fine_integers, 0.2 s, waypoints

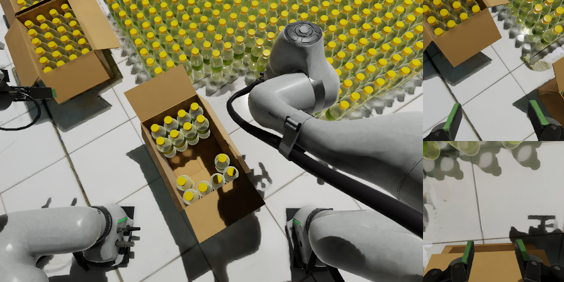R 376 -197 235, 0 1 -100, -87 -49 0, 60. L 349 446 403, 48 1 -88, 1 -100 0, 91. Camera 59 -45 929, 28 4 -96, 1 -100 -4
37607,-19677,23529,-27013,15876,70,5974,34874,44554,40266,-30382,-166,-7815,9080

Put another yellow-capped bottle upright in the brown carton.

41675,-23246,23303,-27151,15682,71,6005,34874,44554,40268,-30382,-166,-7816,9080
